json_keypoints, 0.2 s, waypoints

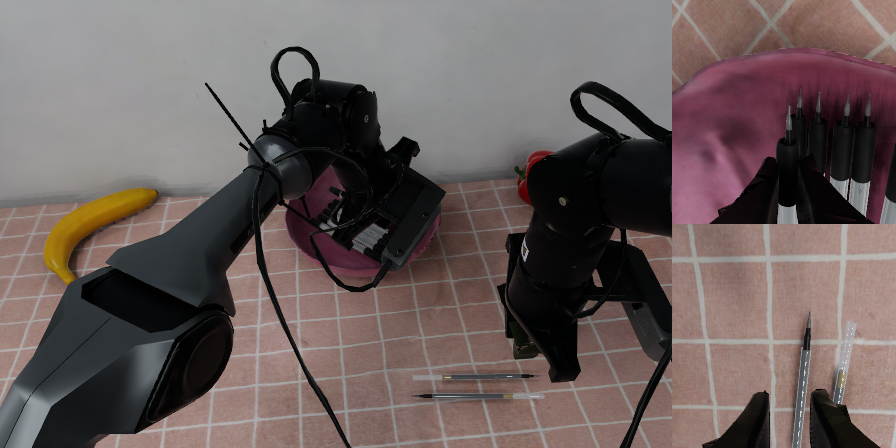R 333 -132 67, 8 2 -100, -100 -6 -8, 17. L 515 -16 62, 29 -26 -92, -69 61 -39, 9. Camera 22 23 557, 70 4 -71, -1 -100 -7
{"right": {"points": [323.9, -134.5, 186.8, 351.6, -130.7, 68.6, 314.6, -132.9, 65.7]}, "left": {"points": [479.3, 15.7, 172.0, 504.9, -6.9, 56.0, 524.5, -24.3, 67.3]}}

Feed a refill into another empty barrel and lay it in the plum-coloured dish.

{"right": {"points": [326.6, -135.9, 179.5, 345.7, -136.3, 59.6, 308.2, -136.7, 59.5]}, "left": {"points": [480.6, 15.7, 164.3, 505.7, -7.7, 48.7, 522.4, -23.4, 58.1]}}
